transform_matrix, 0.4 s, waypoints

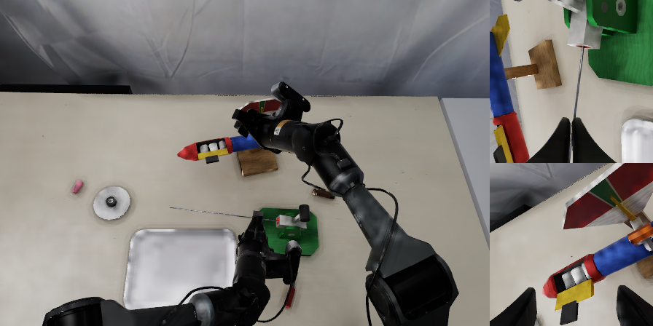R 446 -55 255, 57 43 -70, -13 -80 -59, 57. L 257 -66 141, 75 -13 -64, -64 10 -76, 0. Camera -4 -3 926, 48 -5 -88, -2 -100 4
right matrix: 0.813 -0.130 0.568 0.446 -0.427 -0.796 0.428 -0.055 0.396 -0.591 -0.703 0.255; gripper: 0.057
left matrix: -0.165 -0.637 0.753 0.257 -0.986 0.103 -0.129 -0.066 0.004 -0.764 -0.645 0.141; gripper: 0.000

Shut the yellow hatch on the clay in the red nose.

right matrix: 0.617 -0.365 0.697 0.442 -0.745 -0.556 0.368 -0.116 0.253 -0.747 -0.615 0.247; gripper: 0.058
left matrix: 0.109 -0.661 0.743 0.236 -0.948 -0.295 -0.123 0.025 0.300 -0.690 -0.658 0.204
